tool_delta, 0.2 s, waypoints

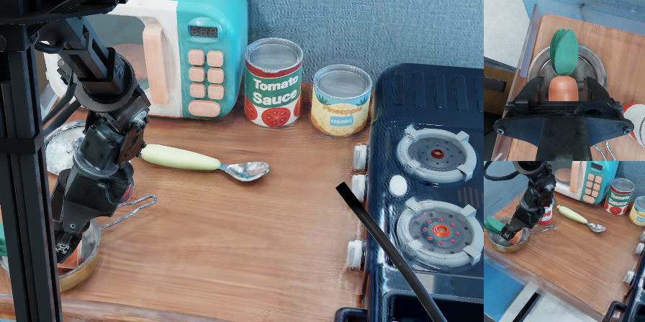R -173 543 508, -46 89 -4, -5 2 100, 45. Camera 590, 0 67 74, 100 0 0

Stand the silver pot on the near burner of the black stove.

R515502466496495490499
